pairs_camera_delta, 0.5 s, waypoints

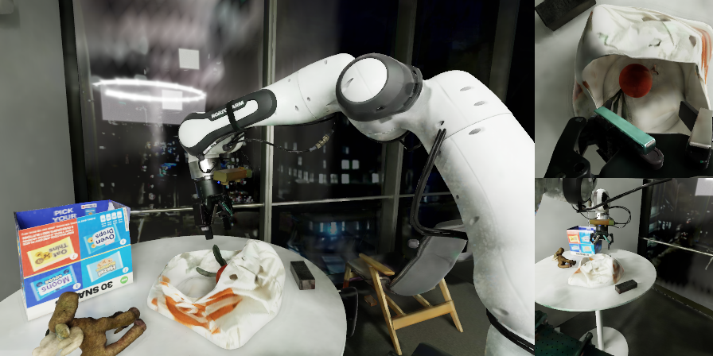R -137 162 753, 21 98 2, -42 11 -90, 86. Camera 429, 2 -99 -13

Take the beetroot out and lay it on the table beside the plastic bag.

position x=+27 y=+127 z=+3 rotation rx=+0.2 ry=+0.0 rz=+0.5 grip=-1
